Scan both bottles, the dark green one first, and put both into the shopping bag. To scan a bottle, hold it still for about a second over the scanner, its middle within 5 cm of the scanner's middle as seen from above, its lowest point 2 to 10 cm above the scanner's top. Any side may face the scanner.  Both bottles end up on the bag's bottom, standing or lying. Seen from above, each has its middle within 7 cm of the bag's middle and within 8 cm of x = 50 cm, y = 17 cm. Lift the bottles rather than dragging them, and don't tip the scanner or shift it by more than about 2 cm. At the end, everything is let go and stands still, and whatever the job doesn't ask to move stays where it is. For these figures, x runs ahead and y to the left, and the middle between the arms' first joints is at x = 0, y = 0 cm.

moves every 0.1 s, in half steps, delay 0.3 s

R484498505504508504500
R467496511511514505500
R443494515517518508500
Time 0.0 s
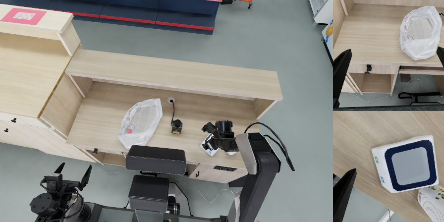C561 R568728334490590543582483554106 L413684288510526596600495491106

R429492517519522510500
R421494517521522512500
R419496518521522512500
R448504507511510507500
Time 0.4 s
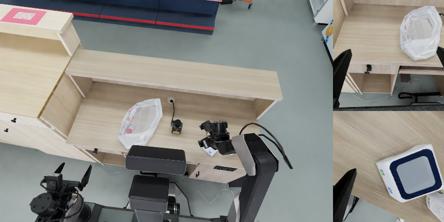C561 R560726338493583555591483537106 L413684288510526596600495491106

R446504507511510507495
R441498516517522508495
R445500509513510505500
R443502511513510507500
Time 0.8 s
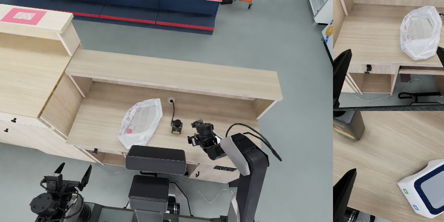C561 R550724341497575566597486520105 L413684288510526596600495491106

R438496520519522510500
R445500511513512507500
R446504507513508505500
R451498513516516504500
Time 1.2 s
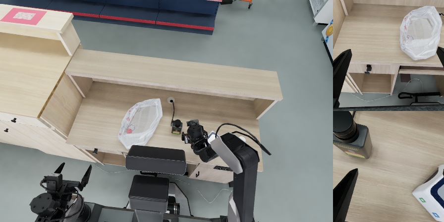C561 R540722345503566575600491503102 L413684288510526596600495491106

R443500511515512507500
R462506506506504503500
R472506505506504501495
R472500507508508503495
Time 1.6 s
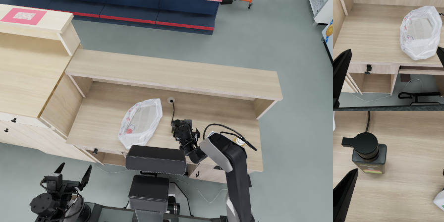C561 R531721347508558581600495493102 L413684288510526596600495491106

R466502505506506503500
R472502505506504501500
R478502504506504501500
R480504502
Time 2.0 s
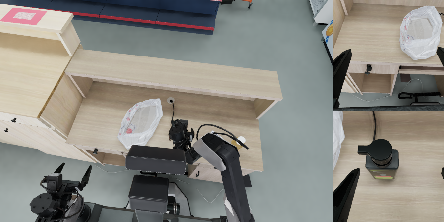C561 R527720348511554583599498488098 L413684288510526596600495491106

R478504502504502502500
R478502502504504502500
R482504502
R488504499
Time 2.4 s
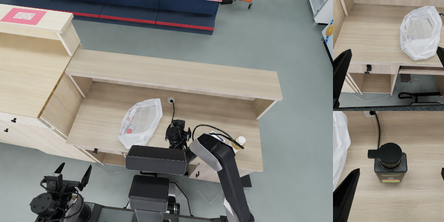C561 R524720349513551585599500484098 L413684288510526596600495491106

R494504499
R496504496
R496504496
R496504496
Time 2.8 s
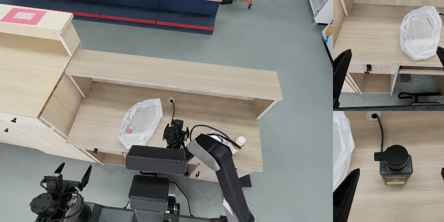C561 R522720350514550585599501483098 L413684288510526596600495491106

R496504498
hold
hold
hold
hold
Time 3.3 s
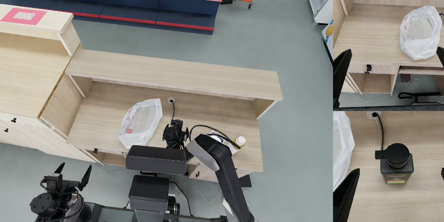C561 R522720350514550585599500484098 L413684288510526596600495491106

R501512506
R503526512502498500500
R506546522502498500494
R513560527500498500494
R513564529498498498493
R512554525
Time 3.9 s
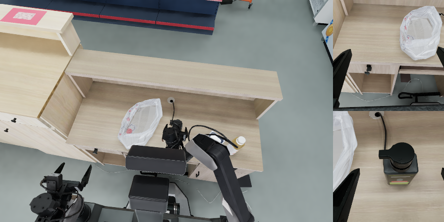C561 R521724351512549586599501485095 L413684288510526596600495491106

R510544521
R507526513
R507520511
R505518514
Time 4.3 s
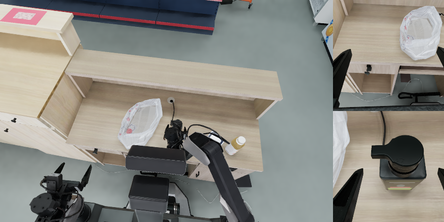C561 R522734356511550586599501487089 L413684288510526596600495491106

R507520513
R507518511
R507514511
R507514511
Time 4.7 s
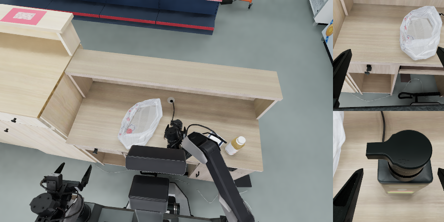C561 R522738358511550586599501487089 L413684288510526596600495491106

R507514511
R505512510
R505506506500500500460
R504502504500500500460
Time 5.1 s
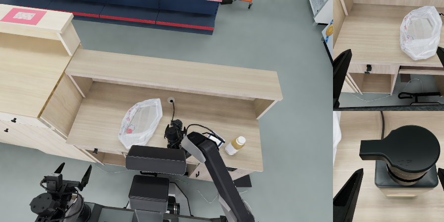C561 R522740359511550586599501487089 L413684288510526596600495491106

R506500503500500500471
R504500504502500500485
R504500504502500500485
R504500504500500500485
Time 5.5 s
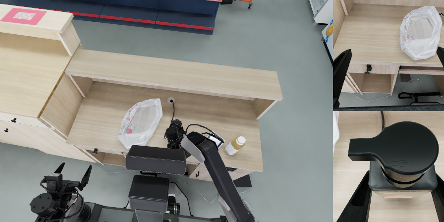C561 R522741360511550586599500487060 L413684288510526596600495491106

R504500504
R504498504
R504500502
hold
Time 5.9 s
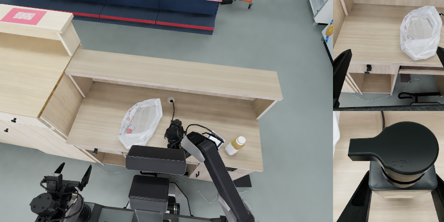C561 R522741360511550586599501487060 L413684288510526596600495491106

hold
R502486500
R502470498
R504446498
R504422502
R508410503509502505490
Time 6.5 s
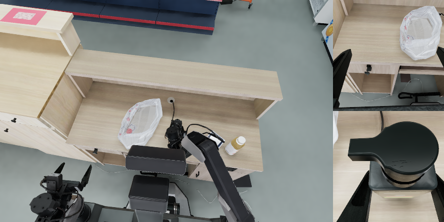C561 R523741359511552585599499487060 L413684288510526596600495491106

R512412501509502505490
R520422494507500505490
R527428491504500504490
R537436488504500504490
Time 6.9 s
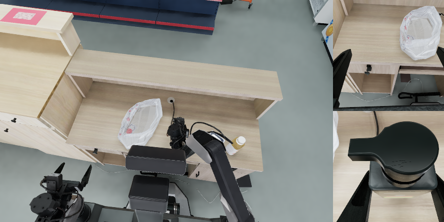C561 R527730358512552585599498487060 L413684288510526596600495491106

R547442486506500503490
R555448483506502503490
R560452478506502503490
R562452478506502503490
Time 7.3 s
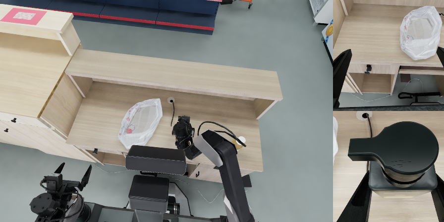C561 R534721355511552584599498488060 L413684288510526596600495491106

R539462488506502503490
R539466490508500503490
R551470483506498503490
R570472475504502504490
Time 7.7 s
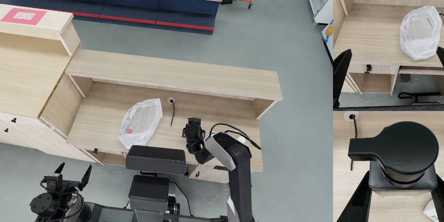C561 R546717350513553584599498486060 L413684288510526596600495491106

R545472488506504503490
R543474488508502501490
R551478483506500501490
R566482478504504502490
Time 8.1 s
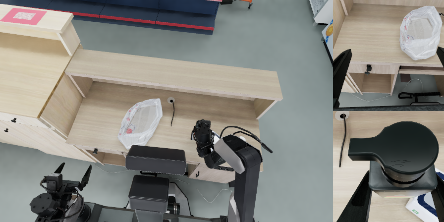C561 R556715345512553584599499487060 L413684288510526596600495491106

R543480488506502501490
R533480491508500501490
R531482491508500503490
R533484493506502501490
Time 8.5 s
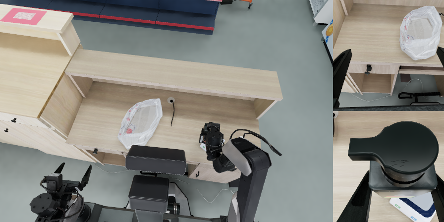C561 R566714341512553584599499487060 L413684288510526596600495491106

R526486496
R520482498506500501490
R516484499506500501490
R514484501506502501490
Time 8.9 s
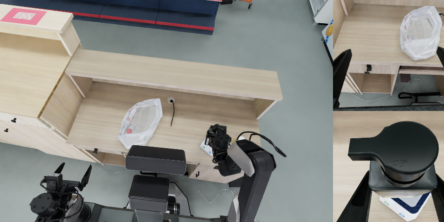C561 R571713339511553584599500487060 L413684288510526596600495491106

R512484501506500499490
R510484501506500499490
R510484501506500501490
R506484503506500501490
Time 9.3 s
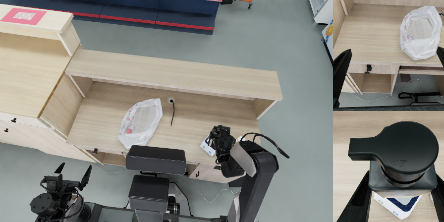C561 R575713337511553584599499487060 L413684288510526596600495491106

R502484504506500501490
R497484506508500501490
R497486506506500501490
R497488506
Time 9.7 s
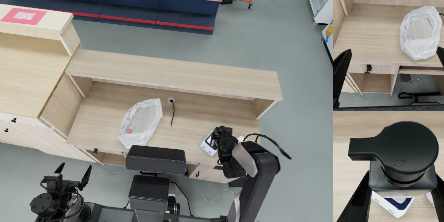C561 R576713336512553584599500487060 L413684288510526596600495491106

R497490506
R497488506
R496492504
R498494502
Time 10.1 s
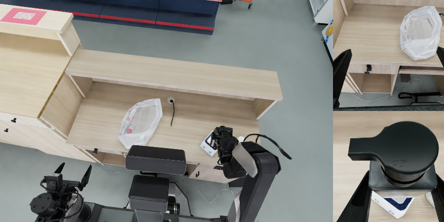C561 R576712337511552585599500487060 L413684288510526596600495491106

hold
hold
hold
hold
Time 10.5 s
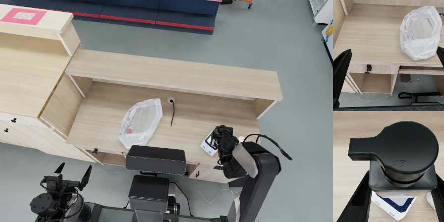C561 R576711337511551585599500487060 L413684288510526596600495491106

hold
hold
hold
hold
hold
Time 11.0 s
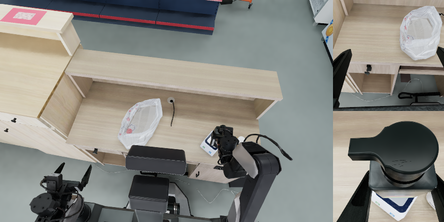C561 R576711337511551585599500486060 L413684288510526596600495491106

hold
hold
hold
hold
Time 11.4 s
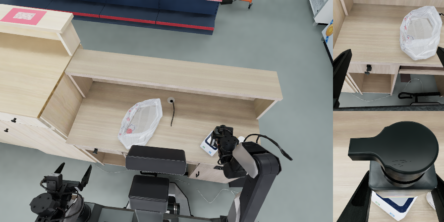C561 R576711337511551585599500486060 L413684288510526596600495491106

hold
hold
R482500506502494500490
R467500509500490500490
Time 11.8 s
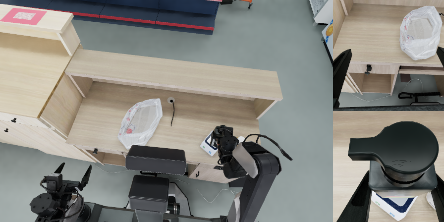C561 R576711337511551585599500486060 L413684288510526596600495491106

R445504513500486498490
R431506515498482498490
R445508509498484500490
R447508509498486498490
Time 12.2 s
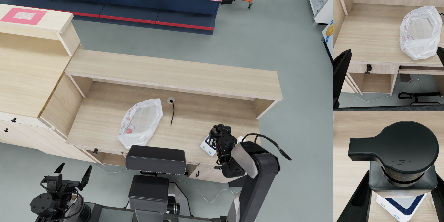C561 R571710339507549587600501491060 L413684288510526596600495491106

R437508514498482498490
R421506517498478500490
R449508511498486498490
R449508509498486498490
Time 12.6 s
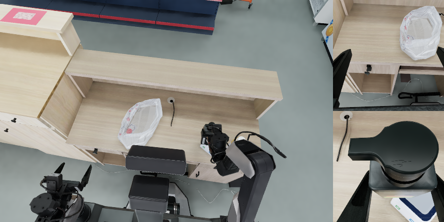C561 R559710342497549587600501503060 L413684288510526596600495491106

R439510512498484498490
R423508515498480498490
R445508511498486498490
R447508511498486498490
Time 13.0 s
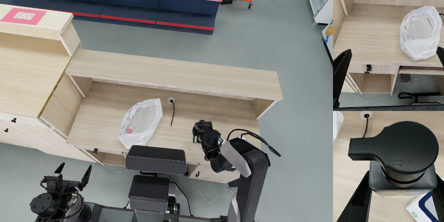C561 R547710345488549586599501513060 L413684288510526596600495491106

R437510514498482498490
R423508515498480500490
R445508509498486498490
R445510511498484498490
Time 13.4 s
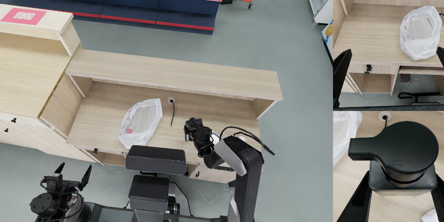C561 R535710348479549584597500524060 L413684288510526596600495491106

R437510514498482498490
R425508517500480498490
R445510509498486498490
R445510511498486500490
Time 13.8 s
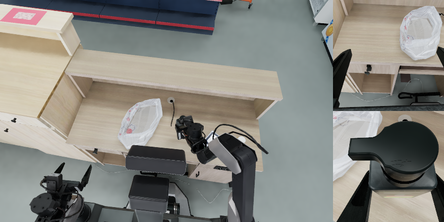C561 R523710351470550581594501535060 L413684288510526596600495491106

R437510514498482498490
R425508517500480498490
R445510511498486498490
R445510511498486498490
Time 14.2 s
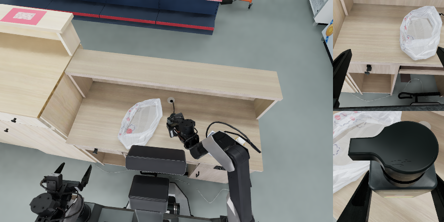C561 R511711354461550577589500545060 L413684288510526596600495491106

R437510516498482498490
R425508517500480500490
R447510511500486498490
R445512511498486498490
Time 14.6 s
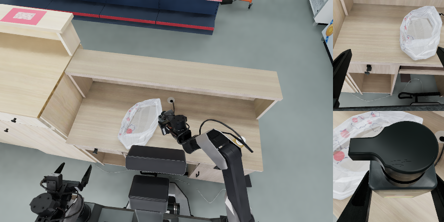C561 R499711357453550572584501554060 L413684288510526596600495491106

R435510518498482498490
R426506521500478500490
R447510513500486500490
R447514515498486498490
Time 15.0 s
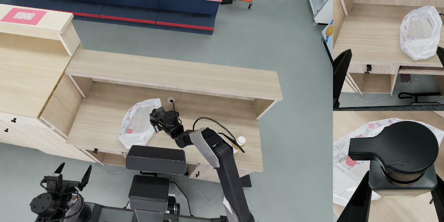C561 R487710360445550567577500563060 L413684288510526596600495491106

R437514518498482496490
R436508520500482500490
R439524516500484500490
R443540513500484498490
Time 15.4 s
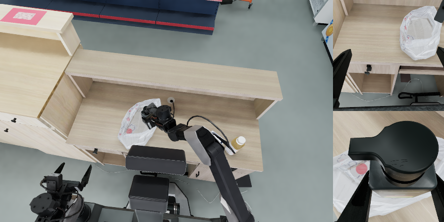C561 R476710364438550560570500572060 L413684288510526596600495491106

R450558505498486496490
R456570500498488498490
R463580493498490498490
R471588491498494496490
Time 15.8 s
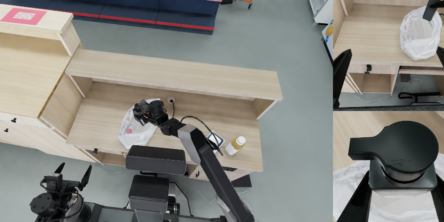C561 R465713368432549554562500578060 L413684288510526596600495491106

R479576488496494496490
R485566487
R489554491
R491546493
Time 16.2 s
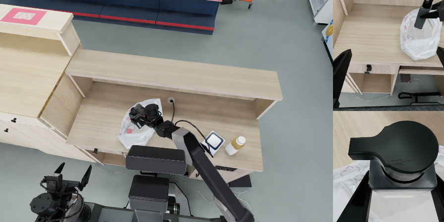C561 R459726367430550551559500581060 L413684288510526596600495491106

R493538493
R493530493
R495524494
R495520494
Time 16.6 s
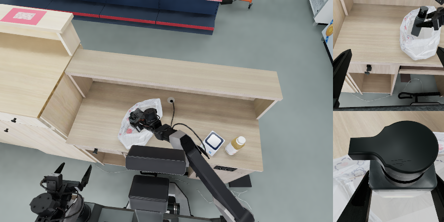C561 R458735366430551550558501581060 L413684288510526596600495491106

R495518494
R495518494
R493518495
R496516496
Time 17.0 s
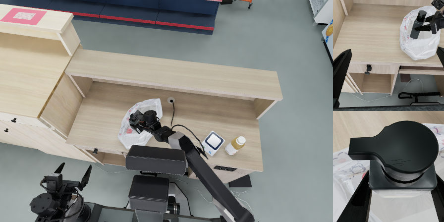C561 R457738365430551550558501581060 L413684288510526596600495491106

R498510496
R498506496
hold
hold
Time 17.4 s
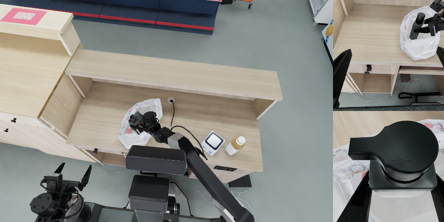C561 R457740365430551550558501581060 L413684288510526596600495491106

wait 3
R500500500500500500526
R500500500500500500526
R502502498500498500518
R504508498
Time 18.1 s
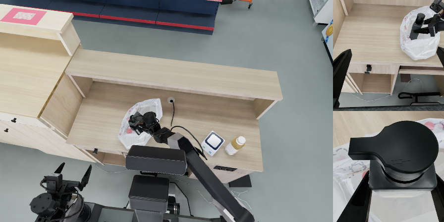C561 R456740365429550550558500582067 L413684288510526596600495491106

R504508500
R504506500
R504506500
R502504500
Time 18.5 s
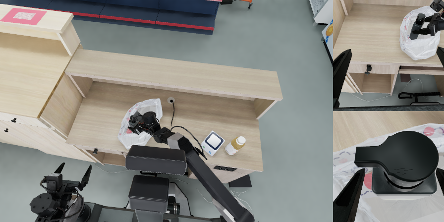C561 R456739365428549550557500582085 L413684288510526596600495491106

R502504500
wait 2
R509490491
R519478484
R534452479502498502500
R546430476505498506500
R569420469505508506500
R585416464507516505500
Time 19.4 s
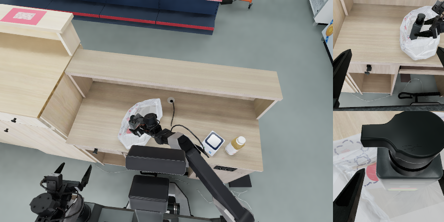C561 R459739360428551548556501583085 L413684288510526596600495491106

R581428464505520506500
R570442471505522506500
R566454472504522504500
R542472478502514502500
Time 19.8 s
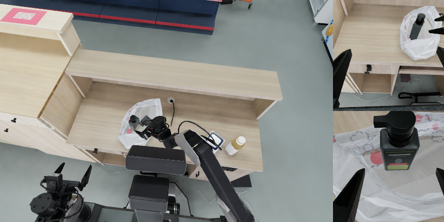C561 R473727353431547555562501578085 L413684288510526596600495491106

R542474480502518502500
R556474477502528504500
R548478473502522504500
R548480473502526502500
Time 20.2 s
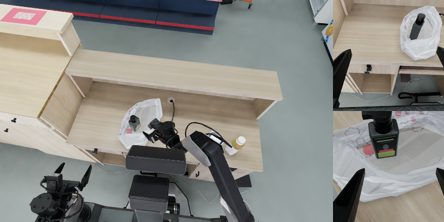C561 R485722349439546565573500568085 L413684288510526596600495491106

R560482472502536502500
R536486477502520502500
R536488477502520502500
R556488479502532504500
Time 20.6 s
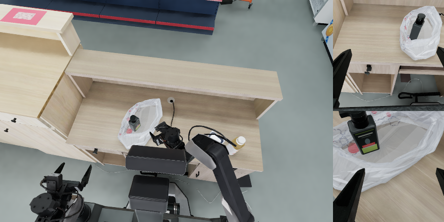C561 R497719344456545578587500550085 L413684288510526596600495491106

R536492479500520502500
R538492480500520502505
R556488479502530502500
R546490480502522500500
